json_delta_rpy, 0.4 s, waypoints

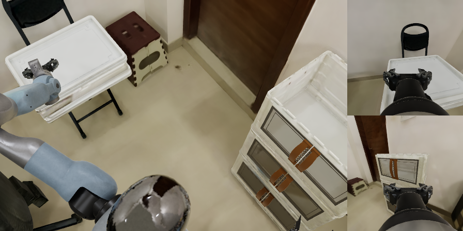R 419 -339 723, 93 24 -28, 25 -97 -1, 104. L 252 902 683, 32 81 -50, 93 -37 0, 103. Camera -39 -117 1831, 36 31 -88, 65 -76 0

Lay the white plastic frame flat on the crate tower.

{"left": {"position": {"x": -47.9, "y": 29.6, "z": -25.7}, "rotation": {"roll": 0.5, "pitch": -0.1, "yaw": 4.6}, "grip": 0.76}}
